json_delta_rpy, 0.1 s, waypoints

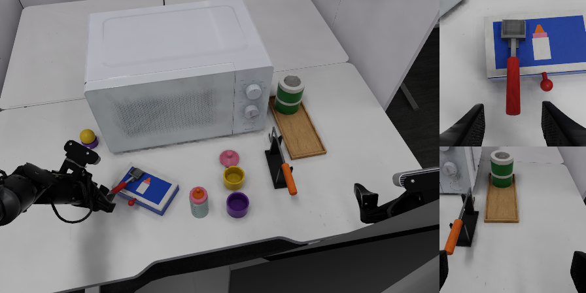R 107 -327 248, 86 -6 -51, -4 -100 5, 100. L 284 230 108, 37 -33 -87, -66 -75 0, 46. Camera -142 37 796, 58 -12 -80, -19 -98 0

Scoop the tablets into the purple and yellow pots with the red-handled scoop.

{"left": {"position": {"x": 12.2, "y": -10.6, "z": -26.0}, "rotation": {"roll": 0.0, "pitch": -0.4, "yaw": 0.2}, "grip": 0.45}}
